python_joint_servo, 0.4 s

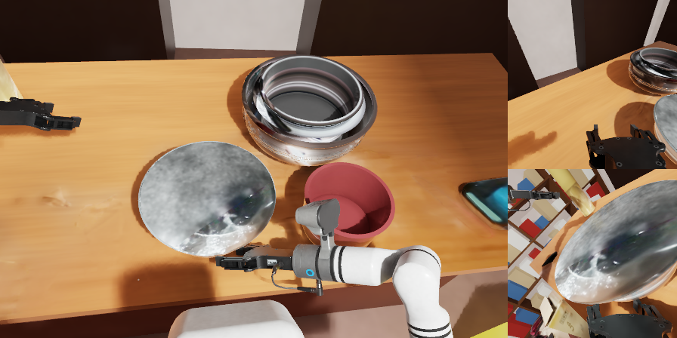R joints 10 117 -85 -122 -112 -85 185, 300 3 47, 30 81 -50, 57 -58 -59, 62. L joints -45 -68 50 71 110 103 -153, 497 312 226, 65 -41 -64, -53 -85 0, 62. Camera 17 18 686, 61 -8 -79, -5 -100 6
right.servo_j([0.179, 2.039, -1.487, -2.134, -1.963, -1.480, 3.225])
right.gripper.move(0.062)
left.servo_j([-0.788, -1.193, 0.876, 1.247, 1.919, 1.796, -2.676])
left.gripper.move(0.062)

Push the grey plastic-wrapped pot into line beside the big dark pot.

right.servo_j([0.350, 2.114, -1.648, -2.075, -2.290, -1.297, 3.450])
